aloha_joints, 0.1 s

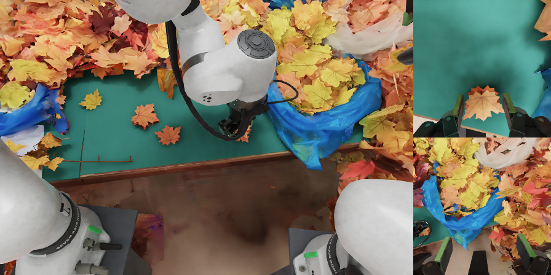R joints -4 -64 -6 -161 -3 126 -6, 347 -358 401, 49 -1 -87, 2 -100 2, 86. L joints -32 19 -14 -140 33 163 -115, 337 -73 30, 14 -3 -99, 66 -75 11, 54. Camera -119 -9 703, 52 3 -85, 11 -99 3
[-0.559, 0.337, -0.244, -2.443, 0.568, 2.845, -2.007, 0.63, -0.064, -1.110, -0.112, -2.805, -0.051, 2.200, -0.104, 1.00]

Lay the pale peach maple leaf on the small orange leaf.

[-0.571, 0.336, -0.235, -2.444, 0.572, 2.856, -2.014, 0.43, -0.064, -1.110, -0.112, -2.805, -0.051, 2.200, -0.104, 1.00]
